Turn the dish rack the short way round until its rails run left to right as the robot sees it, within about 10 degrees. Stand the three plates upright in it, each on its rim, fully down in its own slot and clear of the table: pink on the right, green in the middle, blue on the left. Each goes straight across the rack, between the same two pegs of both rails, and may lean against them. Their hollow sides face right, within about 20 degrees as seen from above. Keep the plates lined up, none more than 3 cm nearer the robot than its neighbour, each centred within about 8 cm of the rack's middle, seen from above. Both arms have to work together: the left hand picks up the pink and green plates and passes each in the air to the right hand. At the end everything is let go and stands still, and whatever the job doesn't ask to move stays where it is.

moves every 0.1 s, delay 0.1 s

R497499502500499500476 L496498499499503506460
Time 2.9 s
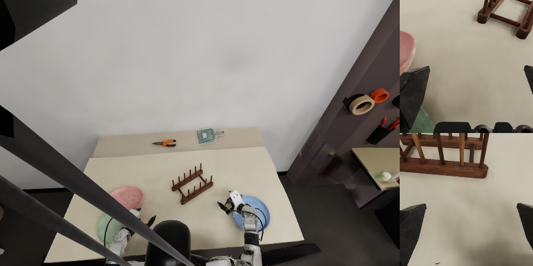C546 R534738368445548568577499564084e553719290 L443743348548539579588486454085e424727266

R494499505500499500476 L492497498498507511460
R489498509499498500487 L486493497496512521461
R485498512499497501500 L482490497496516526481
R483499513498497501500 L478488497496518530492
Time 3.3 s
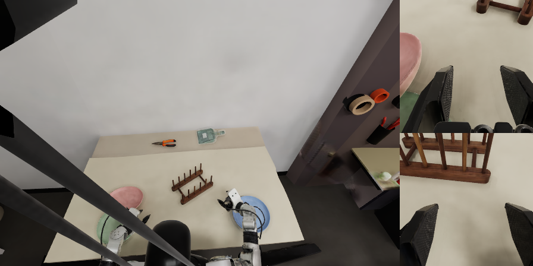C546 R531737369443548567576499565062e553719292 L440742347548550572584499445037e418722268

R483499513499496501500 L476489496495518530500
R483499512498496500500 L475489496495517531500
R483499513498496500500 L473491496495517531500
R482498513498497500500 L470490498495517531500
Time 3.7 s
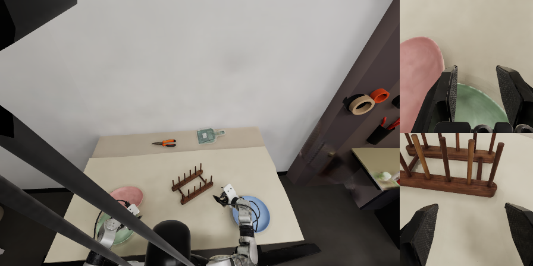C546 R526736374440548564573500568062e551718297 L432739344541572556564521426032e408709273

R482499513499497501500 L468488499496517531500
R482499512499496501500 L465487499496517531500
R482498513499496501500 L463487498496518531500
R482497513499496500500 L461486500496517530500
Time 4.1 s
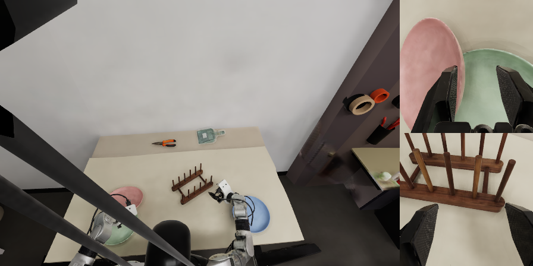C546 R520735378437548561570501571062e548717303 L422736342522588542534533412032e404696276

R482498512499496500500 L460486500497517529500
R487499509499497500500 L468489501498512522500
R490499506 L476490502499508516500
R494498504 L486491504501503509500
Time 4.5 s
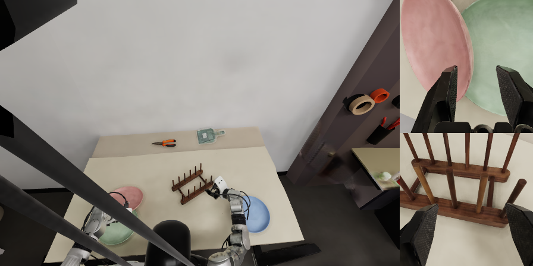C546 R515735382435549559568503573062e545715308 L410733340500594533504533406032e404688278

R495497502 L490493504502501505500
R496498502 L494494504502499502500
R496497502 L494493504503499501500
R496497501 L495492505503498501500
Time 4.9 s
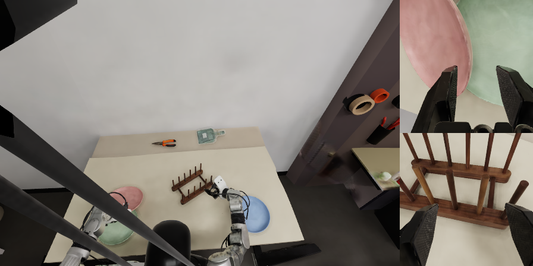C546 R515735382435549558568503573062e545715308 L409734339498595532501532405032e404687278

R496497501 L495491506503498501500
R497497501 L496493505
R498498501 L497498501
R499499501
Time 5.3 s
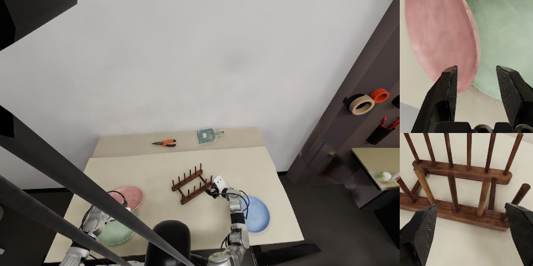C546 R514734382435549558568502574062e545715308 L408731341497594534502534406032e404686278

R499500500
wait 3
R498501502 L500503500
R496502503500499500500 L499507501
R493505506 L498513502499501499500
